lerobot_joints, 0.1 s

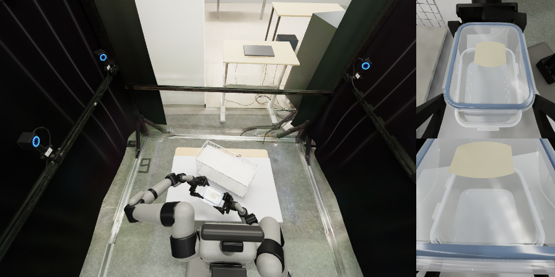R joints 38 32 -12 -126 -10 2 -48, 309 17 91, 35 87 -35, 93 -37 0, 81. L joints -30 59 -53 -100 12 -16 -65, 340 99 169, -28 -71 -65, -92 38 -1, 88. Camera -111 67 1291, 62 2 -79, 4 -100 0
{"right_j1.pos": 37.7, "right_j2.pos": 31.8, "right_j3.pos": -12.1, "right_j4.pos": -126.4, "right_j5.pos": -10.0, "right_j6.pos": 1.5, "right_j7.pos": -47.6, "right_grip.pos": 91, "left_j1.pos": -30.1, "left_j2.pos": 58.9, "left_j3.pos": -53.2, "left_j4.pos": -99.7, "left_j5.pos": 12.4, "left_j6.pos": -16.4, "left_j7.pos": -65.3, "left_grip.pos": 98}

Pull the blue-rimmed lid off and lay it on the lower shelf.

{"right_j1.pos": 37.7, "right_j2.pos": 31.8, "right_j3.pos": -12.1, "right_j4.pos": -126.4, "right_j5.pos": -10.1, "right_j6.pos": 1.5, "right_j7.pos": -47.6, "right_grip.pos": 60, "left_j1.pos": -30.5, "left_j2.pos": 59.7, "left_j3.pos": -53.6, "left_j4.pos": -100.2, "left_j5.pos": 13.0, "left_j6.pos": -14.8, "left_j7.pos": -64.6, "left_grip.pos": 70}
